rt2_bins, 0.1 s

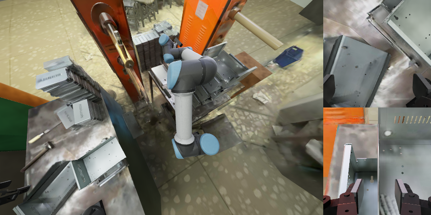R 738 -772 137, -6 -67 -74, -100 7 1, 36. L 328 410 326, 0 -2 -100, -66 -75 1, 85. Camera 151 -182 792, 31 -20 -93, -53 -85 0

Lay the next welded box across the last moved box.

0 128 128 128 128 128 128 146 128 128 128 128 128 128 0
